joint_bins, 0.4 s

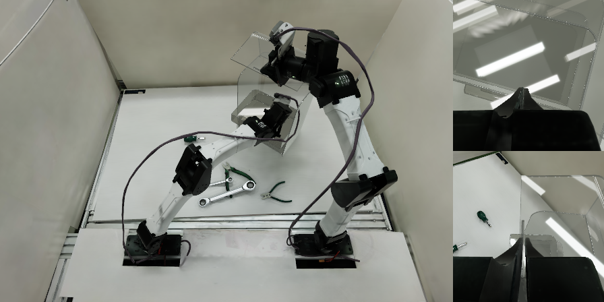R joints 18 99 124 -42 -30 -19, 415 -84 447, 63 73 -25, 77 -61 19, 3. L joints -52 139 130 -31 -24 -18, 434 -151 139, 75 -29 -59, -37 -93 -2, 0. Camera -184 13 956, 53 2 -85, 0 -100 -3

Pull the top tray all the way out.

128 128 128 128 128 128 0 127 106 90 144 128 128 0
